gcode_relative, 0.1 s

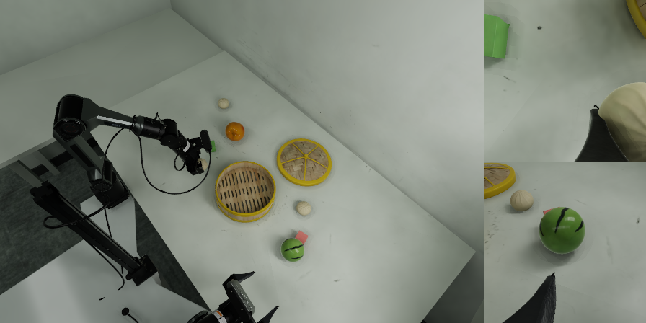R 172 -311 127, 92 -7 -38, -9 -100 -3, 100. L 288 157 81, 27 -13 -95, -40 -92 1, 44. Camera 45 -385 977, 35 42 -84, 77 -64 0

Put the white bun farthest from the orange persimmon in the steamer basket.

T2 G91 G1 X0.3 Y0.8 Z-1.5 A0.0 B0.0 C0.0 S42.7
